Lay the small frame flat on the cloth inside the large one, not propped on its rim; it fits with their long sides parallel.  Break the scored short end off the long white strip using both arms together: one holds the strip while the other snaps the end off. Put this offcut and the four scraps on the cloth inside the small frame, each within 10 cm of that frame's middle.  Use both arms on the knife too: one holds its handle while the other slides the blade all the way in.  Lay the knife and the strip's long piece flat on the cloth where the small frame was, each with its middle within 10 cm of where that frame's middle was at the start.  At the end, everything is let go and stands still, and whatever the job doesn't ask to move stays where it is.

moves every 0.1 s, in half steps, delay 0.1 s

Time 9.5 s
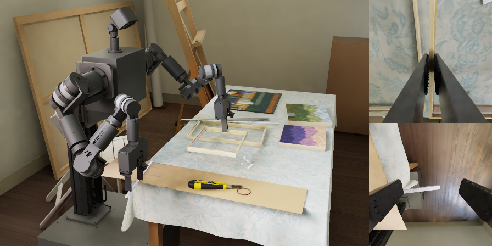C521 R449698602498600501464500407086e407669587 L549692730513599496468501405005e516646788

L515502509503514501495e503496503
L518502510503516501495e502496505
L518504511503518501495e505494506
L521504512503522501495e505494506
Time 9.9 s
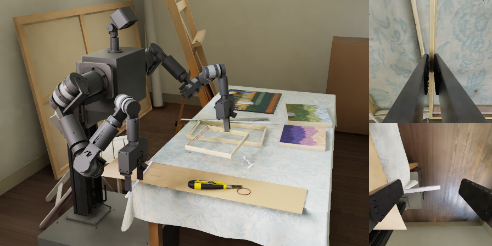C521 R449698602498600501464500407086e407669587 L552692731512599497456502410005e517645789

L525504515503524501495e505494506
L527504516503526501495e506492508
L528506518503528503495e506490508
L527506521503528503495e505490506
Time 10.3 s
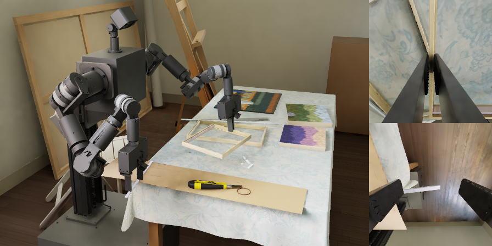C521 R449698602498600501464500407086e407669587 L557694735510599497439504421005e518643790

L528504522501530502495e506492508
L528506522502532504495e507490510
L528506522502532504495e506488508
L528504522499532503495e506490508
